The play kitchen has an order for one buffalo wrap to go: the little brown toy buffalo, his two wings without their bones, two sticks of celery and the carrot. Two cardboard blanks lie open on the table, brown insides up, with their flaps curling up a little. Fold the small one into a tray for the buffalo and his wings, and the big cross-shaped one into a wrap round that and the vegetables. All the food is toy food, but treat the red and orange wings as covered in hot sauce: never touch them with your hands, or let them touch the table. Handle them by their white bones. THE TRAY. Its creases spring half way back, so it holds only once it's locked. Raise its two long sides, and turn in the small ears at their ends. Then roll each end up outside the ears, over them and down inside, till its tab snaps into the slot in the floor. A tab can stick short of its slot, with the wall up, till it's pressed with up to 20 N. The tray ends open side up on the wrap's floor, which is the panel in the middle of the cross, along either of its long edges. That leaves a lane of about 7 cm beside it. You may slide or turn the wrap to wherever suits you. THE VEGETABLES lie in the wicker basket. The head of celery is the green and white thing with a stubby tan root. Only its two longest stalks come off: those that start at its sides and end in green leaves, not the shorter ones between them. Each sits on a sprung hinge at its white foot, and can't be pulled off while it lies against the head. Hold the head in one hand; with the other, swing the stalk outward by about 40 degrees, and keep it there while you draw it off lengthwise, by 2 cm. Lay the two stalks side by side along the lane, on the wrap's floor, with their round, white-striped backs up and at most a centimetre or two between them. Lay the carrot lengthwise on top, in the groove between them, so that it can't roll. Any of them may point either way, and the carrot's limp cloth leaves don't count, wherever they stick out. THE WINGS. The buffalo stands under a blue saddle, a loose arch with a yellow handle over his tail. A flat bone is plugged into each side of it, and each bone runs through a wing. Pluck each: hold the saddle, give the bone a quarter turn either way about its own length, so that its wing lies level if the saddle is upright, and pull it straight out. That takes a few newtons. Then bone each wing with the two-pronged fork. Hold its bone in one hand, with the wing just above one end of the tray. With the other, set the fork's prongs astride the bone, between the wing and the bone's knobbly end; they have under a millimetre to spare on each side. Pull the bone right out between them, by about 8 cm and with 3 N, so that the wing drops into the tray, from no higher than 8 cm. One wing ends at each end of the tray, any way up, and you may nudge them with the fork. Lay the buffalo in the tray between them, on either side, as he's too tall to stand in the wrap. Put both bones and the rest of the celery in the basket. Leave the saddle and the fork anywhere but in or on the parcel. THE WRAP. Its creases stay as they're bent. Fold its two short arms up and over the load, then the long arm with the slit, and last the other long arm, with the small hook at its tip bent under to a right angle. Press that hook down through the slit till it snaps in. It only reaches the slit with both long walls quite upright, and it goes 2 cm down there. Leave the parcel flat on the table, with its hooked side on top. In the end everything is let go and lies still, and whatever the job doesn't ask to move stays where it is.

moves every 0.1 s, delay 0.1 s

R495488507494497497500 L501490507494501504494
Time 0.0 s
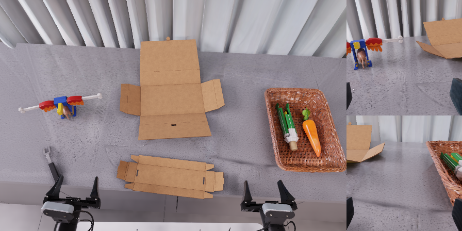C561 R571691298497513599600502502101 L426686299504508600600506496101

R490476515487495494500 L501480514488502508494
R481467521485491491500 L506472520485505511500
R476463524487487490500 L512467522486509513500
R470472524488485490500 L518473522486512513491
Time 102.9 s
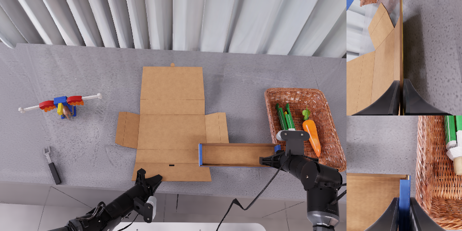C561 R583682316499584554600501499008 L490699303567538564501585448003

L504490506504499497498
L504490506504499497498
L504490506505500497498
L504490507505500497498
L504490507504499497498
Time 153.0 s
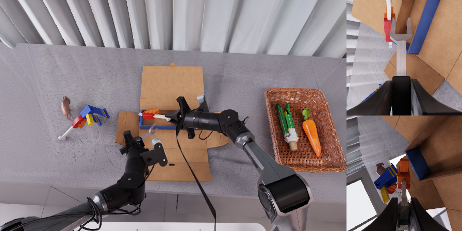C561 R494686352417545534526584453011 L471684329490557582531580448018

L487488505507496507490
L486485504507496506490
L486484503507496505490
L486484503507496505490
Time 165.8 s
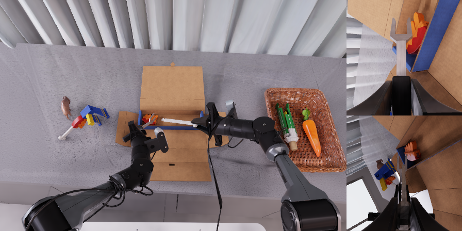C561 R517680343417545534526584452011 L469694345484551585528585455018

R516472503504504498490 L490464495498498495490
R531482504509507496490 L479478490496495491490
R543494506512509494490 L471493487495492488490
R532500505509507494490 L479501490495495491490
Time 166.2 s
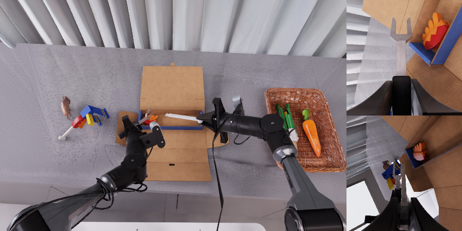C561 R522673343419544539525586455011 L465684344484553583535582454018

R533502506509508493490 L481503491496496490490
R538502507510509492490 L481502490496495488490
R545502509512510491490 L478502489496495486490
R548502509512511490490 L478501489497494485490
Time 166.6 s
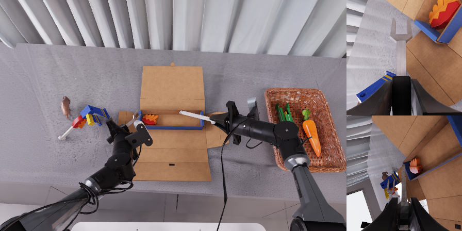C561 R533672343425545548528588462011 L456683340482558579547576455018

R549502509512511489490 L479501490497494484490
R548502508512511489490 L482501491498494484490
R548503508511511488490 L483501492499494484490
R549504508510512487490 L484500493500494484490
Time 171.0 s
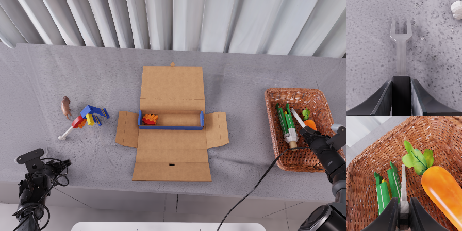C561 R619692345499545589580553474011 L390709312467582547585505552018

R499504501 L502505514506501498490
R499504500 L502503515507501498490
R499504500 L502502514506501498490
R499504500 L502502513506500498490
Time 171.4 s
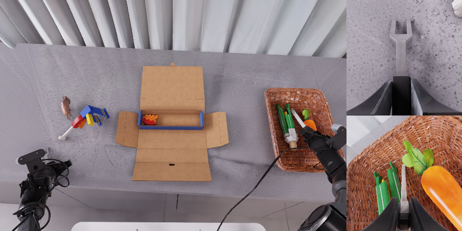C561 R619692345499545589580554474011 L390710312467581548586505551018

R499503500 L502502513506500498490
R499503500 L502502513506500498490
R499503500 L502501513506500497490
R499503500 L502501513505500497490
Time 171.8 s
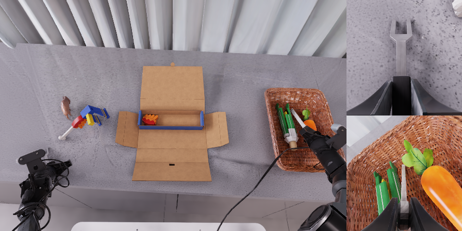C561 R619693345499545589580553474011 L390710312466581548586505551018

R499503500 L502501513505500497490
R499502500 L502501513505500497490
L502501513505500497490
L502501513505500497490
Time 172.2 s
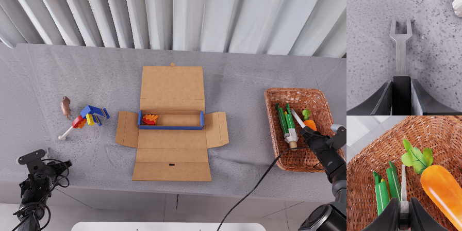C561 R620693345499545589580554474011 L390710312466581548586506551018

L502501513505500497490
L502501513505500497490
L502501513505500497490
L502501513505500497490
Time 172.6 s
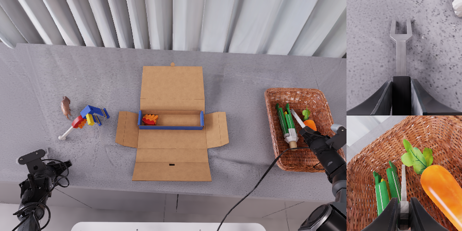C561 R620693345499545589580554474011 L389710312466581548586506551018

L502501513505500497490
L502501513506500497490
L502501513506500497490
L502502513505500497490
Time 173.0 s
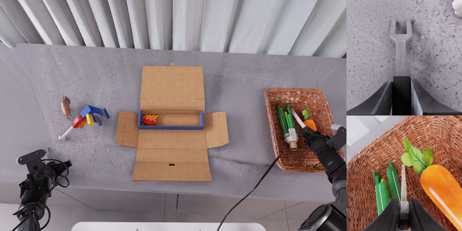C561 R620693345498546589580554474011 L389710312466581548586505551018

L502502513505500497490
L503501513505500498490
L502501513505500498490
L503501513506499497490
L503502513505500497490
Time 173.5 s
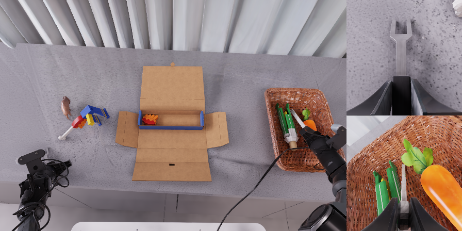C561 R619693345498546589580554474011 L389710312466581548586505551018

L503501513505500497490
R500501500500500500517 L503501513505500497525
R500501500500500499517 L503502513505500497525
R500500500500500499513 L503501513505500498520
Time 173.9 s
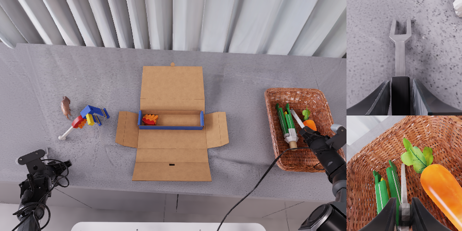C561 R619694345498546589580554474020 L389710312466581548586505551031

R500497500 L503500514506500498500
R500497500 L503501513506500497500
R501496500 L503501513506501497500
R501496500 L503501513506501497500
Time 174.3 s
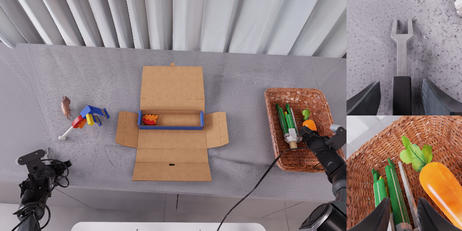C561 R619694345498547588580554474027 L389710312466581548586506551042

R501496500 L503485514506500498500
R501496500 L502469515506500498500
R501496500 L501460516507500498500
R502484500 L510453524515500495500
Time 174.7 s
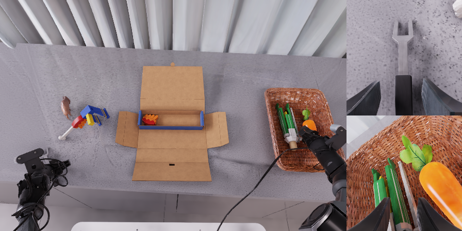C561 R619694345498547588580554474027 L389706312466582546586506551042

R504471500501502499500 L518450530522499492500
R505460500501503499500 L525448534526498488500
R506455501502503499500 L528446535526498487500
R490464498502499496500 L530455535522500485500
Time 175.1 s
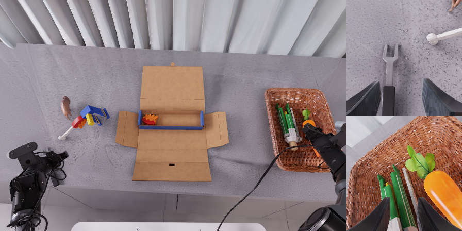C561 R620687345499547588580553473027 L394693316470577557585494552042

R474473496502494493500 L531464535518501484500
R462480495502491491500 L532470535515502484500
R458485494501490491500 L534476537512503483508
R459487493501489491500 L536482539510503482508
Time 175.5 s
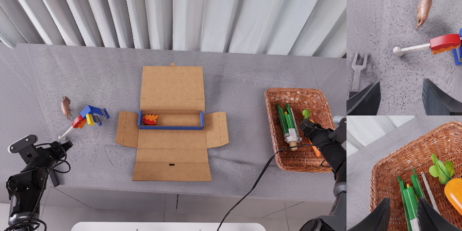C561 R611678344495545589585548481027 L403684321481573565584477550044

R461487493502490491500 L537486540508504482500
R461487493503490491500 L539487541507503481500
R462488494503489490500 L540487542506503480500
R465489495503490490500 L539487540505503481500
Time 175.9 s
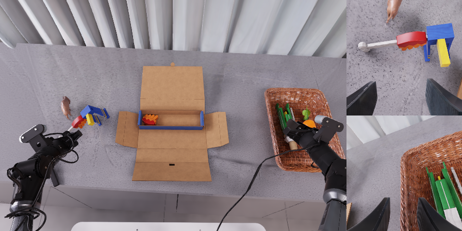C561 R596674341485544588592540495027 L414682329495575566581465547049

R466489496504490491500 L527488532506501486500
R465489496504489491500 L516489524507500490500
R469489497504491492500 L509490520508499493500
R469490497504490492500 L507490519508499494500
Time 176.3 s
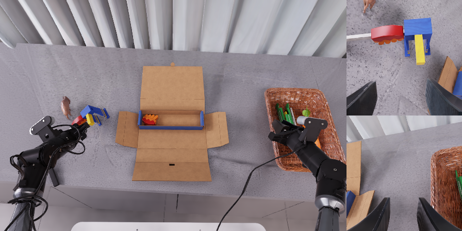C561 R583670339476543587595530512027 L421682333504577564579458546049

R468490496504490492500 L506490518508498494500
R469490496504490492500 L506489518508499495500
R468490496504489493500 L506489518508499495500
R468489497505488493500 L506489518508499495500
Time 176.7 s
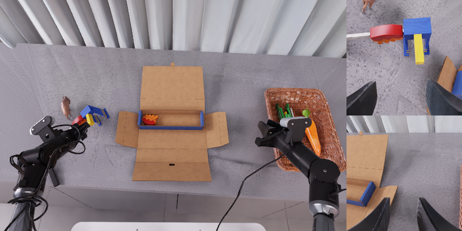C561 R569666337465542584594521528027 L421682333504577564578458546049

R471488498505489493500 L506489518508498495500
R470485499506489493500 L506489518508498495500
R471484499506490494500 L504490517508498495500
R474485500506491495500 L503490516507498496500
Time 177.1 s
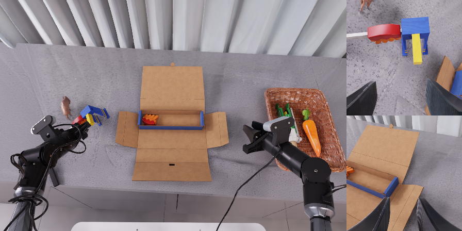C561 R556664333452543577587514547027 L422682334505577564578457545049

R486488504505496497500 L503489515507499496500
R489489505505497497500 L503489515507498496500
R491489506505498497500 L502490514507499496500
R491489506505498498500 L502491514507498496500
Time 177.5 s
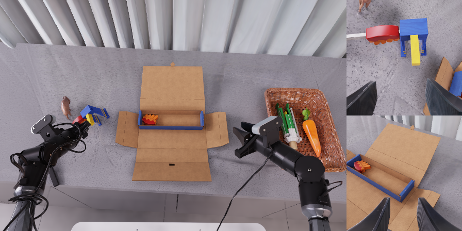C561 R548662331445544572582508557027 L422682334505576564578456545049

R493489507505499499500 L502491514507498496500
R495490508505500499500 L502491514507498497500
R497490509504501499500 L501491514507498497500
R498491509504501499500 L502491514507498497500
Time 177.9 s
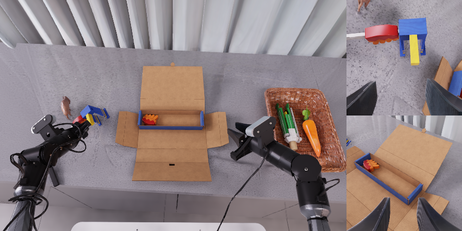C561 R543661330442543569578505563027 L422682334506576564578456545049

R498491509504501500500 L502491514507498497500
R498491510504502500500 L502491514507498497500
R500492511503503500500 L501491514507499497500
R503493512503504501500 L501491514507499497500
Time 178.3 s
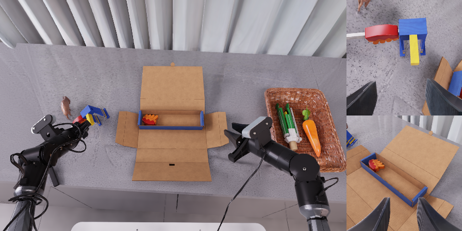C561 R541660329439544566574502567027 L422682334506576564577456546049

R505494513503505502500 L501491514507499497500
R506494513502505502500 L501491514507498497500
R506494513502506502500 L501491513507498497500
R506494513502506502500 L501491513507498497500
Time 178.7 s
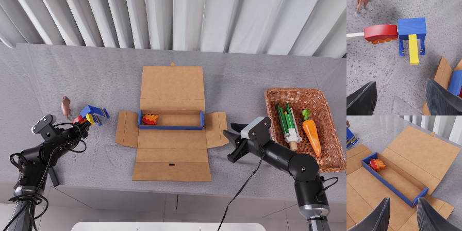C561 R540659328439544566574501568027 L422682334506576564578456545049

R506494514502506502500 L501491514507498497500
R507494514502506502500 L501491514507498497500
R507494514502506502500 L501491513507498497500
R507494514502506502500 L501491514507498497500
R507494514502506502500 L501491514507498497500
R507494514502506502500 L501491513507498497500
R507496513502506502500 L501491513507498497500
R505497510501505502500 L501491514507498497500
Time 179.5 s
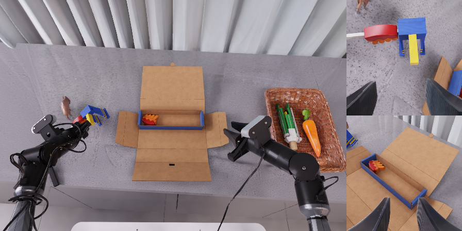C561 R541659330440543567575500567027 L422682334506576564578456545049

R503498506501503502500 L501491514507498497500
R501498504 L501491513507498497500
R501499504 L501491513507498497500
R502499504 L501491514507498497500
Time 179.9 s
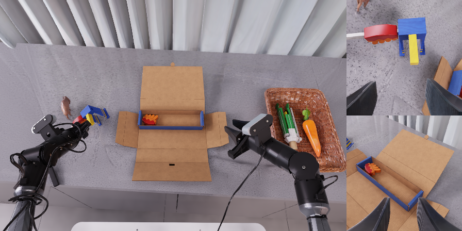C561 R541658331441542569576501565027 L422682334506576564578456545049

R502500503 L501491514507498497500
R502500503 L501491513507498497500
R501500503 L501491514507498497500
R501500503 L501491514507498497500
R501500503 L501491513507498497500
R502500503 L501491513507498497500
R502500503 L501491514507498497500
R502500503 L501491514507498497500
R502500503 L501491513507498497500
R501500503 L501491513507498497500
R501500502 L501491514507498497500
L501491514507498497500
L501491513507498497500
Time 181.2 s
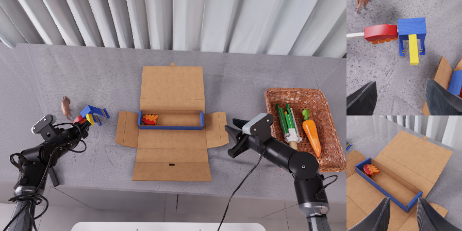C561 R541658331441541569577501564027 L422682334506576564578456545049

L501491514507498497500
L501491514507498497500
L501491513507498497500
L501491513507498497500
L501491514507498497500
L501491514507498497500
L501491513507498497500
L501496522508497496492
L502500531509497496492
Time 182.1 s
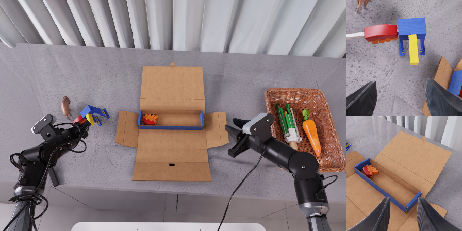C561 R542658332441541570577501564027 L422682334506576564578456545048

L502503538510496496500
L504504539510496496500
L503499531509496496500
L503497529509496496492
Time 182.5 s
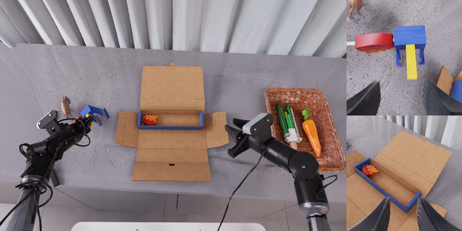C561 R542658332441541570577501564027 L422686342505575566577455545042

L502496528510496496492
L502495529510496496495
L501491524510497497500
L502490522510497496500
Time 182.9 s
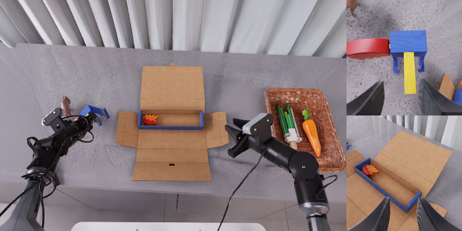C561 R542658332441541570577501564027 L423690346505574567576454546034

L502489522510497496500
L502489523510497497500
L502489522510497498500
L501489522510497497500
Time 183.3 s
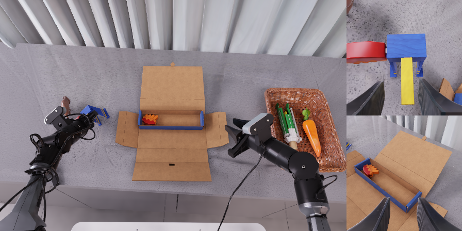C561 R542658332441541570577501564027 L423691349506574567575452546034

L500489522510497497500
L500487519509497498500
L500485516509497498500
L500484514509497498500
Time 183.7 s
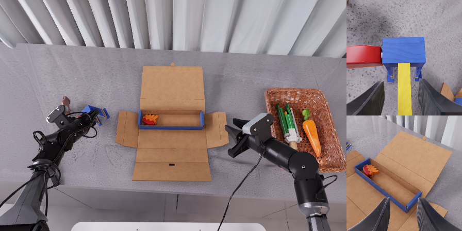C561 R542658332441541570577501564027 L424693351506573568574451546034

L499485513509497498500
L499485513509497498500
L499485513509497498484
L499485513509497499484
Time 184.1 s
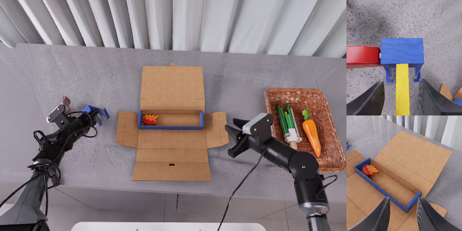C561 R542658332441541570577501564027 L424692351506573568574451546030

L499485513509497499492
L499485513509498498500
L499486513509498498500
L499485513509498499500
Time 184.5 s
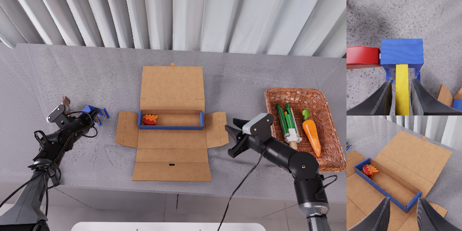C561 R542658332441541570577501564027 L424692352506573568574451546019

L498486512508497498494
L498486512508497498494
L498486512508497498500
L498486512508497498500
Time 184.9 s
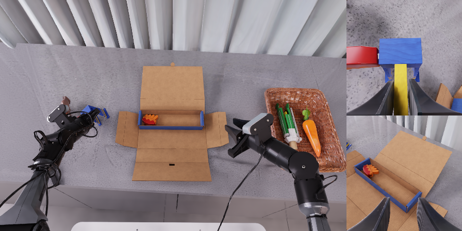C561 R542658332441541570577501564027 L424692352506573569574451545013

L498486512508497498500
L498486512508497498500
L498485512508497498495
L498486512508497498495
L498487511508497499500
L498487511508497499500
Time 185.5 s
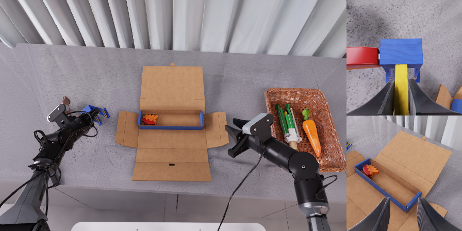C561 R542658332441541570577501564027 L424692352506572569574451545012

L498487510508497498500
L499488509507498499488
L499488509507498499490
L499488509507498499490
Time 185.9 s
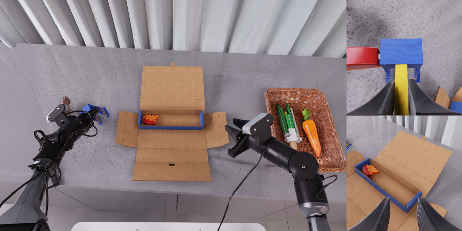C561 R542658332441541570577501564027 L424692353506572570573450546012

L499489509507498499490
L499488509507498499490
L499488509507498499490
L499489509506498499490
L499489509506498499490
L499489508506498499490
L499488508507499499490
L499488509507499499490
L499488509507499499490
L498488508506498499490
L498489508506497499490
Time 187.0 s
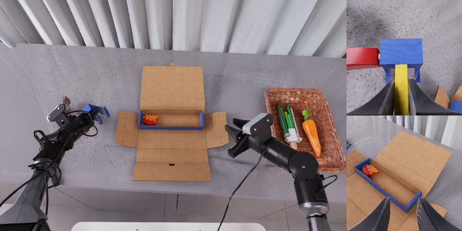C561 R542658332441541570577501564027 L424692353506571570574450545012

L498489508506497499490
L498488508506498499490
L499488508507498499490
L499488508507498499490
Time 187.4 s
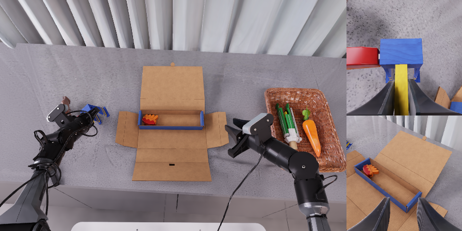C561 R542658332441541570577501564027 L424692353506572570573450546012

L499488508506498499490
L499488508506498499490
L499488509507498499490
L499488508507499499490
L499488508507499500490
L499488509507499500490
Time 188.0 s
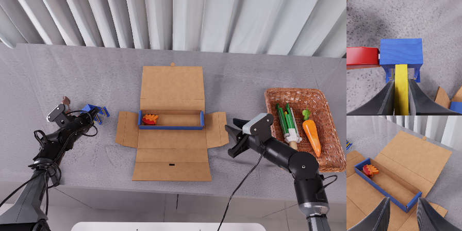C561 R542658332441541570577501564027 L424692353506571570573450546012

L498488508506498499490
L498488508506498499490
L499488508507498499490
L499488508506498499490
L498488508506498499490
L498488508506498499490
L499478508507498499490
L500468508507499499490
L501463508511501505490
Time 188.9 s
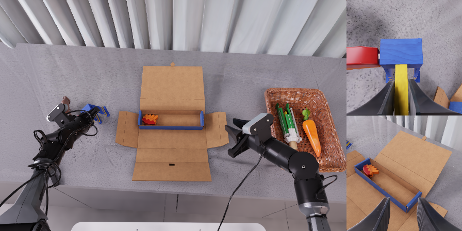C561 R542658332441541570577501564027 L424691353506572570573449546012

L502463507516504512490
L503463507519506517490
L504464507522507518490
L505465506522508517490
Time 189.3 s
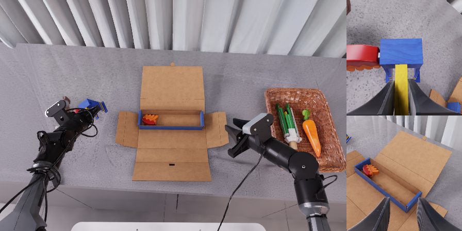C561 R542658332441541570577501564027 L424684353501566575582456537012

L507464505522509517490
L508463505523511517490
L509461505523512516490
L509460504524512516490
